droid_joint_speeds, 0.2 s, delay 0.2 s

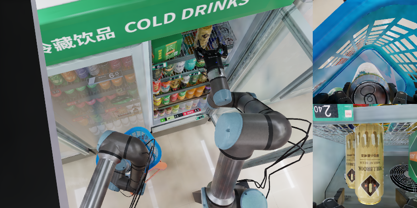R joints 72 -58 112 -234 -80 0, 738 -359 321, 99 -14 0, 14 99 0, 88. L joints 57 9 106 -205 -90 -7, 365 227 -511, 0 0 -100, 42 91 0, 67. Camera 160 63 1302, 32 -10 -94, -28 -96 0

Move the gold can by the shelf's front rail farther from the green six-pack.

[0.00, 0.00, 0.00, 0.00, 0.00, 0.00, 0.00, 0.00, -0.76, 0.66, 0.10, 0.00, 0.00, 0.49]
